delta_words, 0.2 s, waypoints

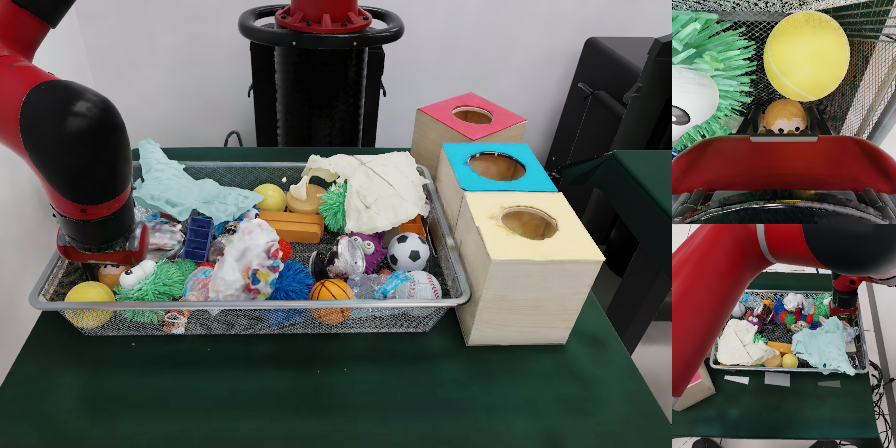R -283 499 521, -14 96 25, -99 -13 -8, 46. Camera 521, 2 61 79, 100 -4 0

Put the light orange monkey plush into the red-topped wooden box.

R left 3 down 1 away 1 tipaway 0 open 1
